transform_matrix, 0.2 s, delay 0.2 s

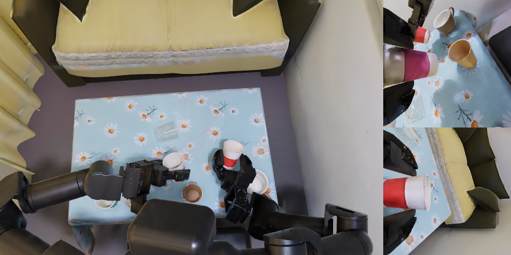R 378 -191 138, 89 -8 -44, -21 -95 -25, 70. L 323 9 182, 30 -53 -80, 46 81 -36, 67. Camera 73 -36 1298, 33 -1 -94, -7 -100 -1
right matrix: 0.397 -0.206 0.894 0.378 -0.310 -0.947 -0.081 -0.191 0.864 -0.245 -0.440 0.138; gripper: 0.070
left matrix: -0.837 0.459 0.298 0.323 0.257 0.810 -0.527 0.009 -0.483 -0.365 -0.796 0.182; gripper: 0.067

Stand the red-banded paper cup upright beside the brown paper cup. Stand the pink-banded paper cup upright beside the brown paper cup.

right matrix: 0.278 -0.149 0.949 0.322 -0.239 -0.968 -0.082 -0.177 0.931 -0.204 -0.304 0.130; gripper: 0.063
left matrix: -0.641 0.683 0.350 0.278 0.422 0.695 -0.582 0.026 -0.641 -0.226 -0.734 0.171; gripper: 0.060
